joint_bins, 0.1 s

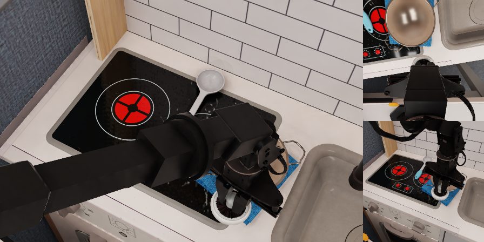R joints -17 1 31 6 58 -15, 259 -68 91, 2 1 -100, -8 -100 -2, 11. Camera 38 -153 595, 45 31 -84, 57 -82 0

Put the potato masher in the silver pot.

133 142 109 128 133 134 0
